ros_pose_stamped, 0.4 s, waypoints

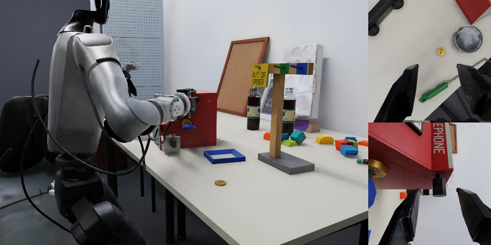R 300 -27 157, 76 65 -1, 2 -1 100, 46. L 207 330 152, 42 -39 -82, -65 -76 2, 48. Camera -95 -803 259, 42 89 -19, 91 -42 -1
right_pose: {position: {x: 0.3003, y: -0.0267, z: 0.1569}, orientation: {x: 0.305, y: 0.642, z: 0.641, w: 0.291}}
right_gripper: {position: 0.0459}
left_pose: {position: {x: 0.2074, y: 0.3296, z: 0.1521}, orientation: {x: 0.896, y: -0.329, z: 0.276, w: 0.115}}
left_gripper: {position: 0.0476}

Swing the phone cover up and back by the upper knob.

right_pose: {position: {x: 0.3104, y: -0.0198, z: 0.1568}, orientation: {x: 0.309, y: 0.640, z: 0.642, w: 0.287}}
right_gripper: {position: 0.0457}
left_pose: {position: {x: 0.2077, y: 0.3298, z: 0.1521}, orientation: {x: 0.895, y: -0.332, z: 0.278, w: 0.112}}
left_gripper: {position: 0.0484}
